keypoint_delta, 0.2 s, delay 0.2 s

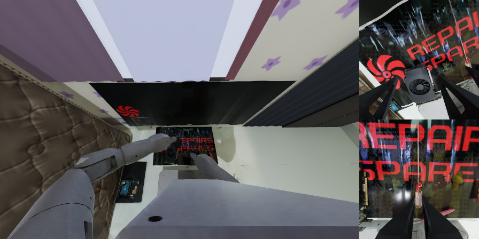R 116 981 166, 0 98 21, 100 -1 4, 16. L -47 906 257, 9 99 14, 89 -1 -46, 89. Base. Camera 1027, 0 88 47, 100 0 0

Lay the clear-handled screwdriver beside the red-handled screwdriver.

R494488498514501500483501499 L498497506504500504495498506 B500500500
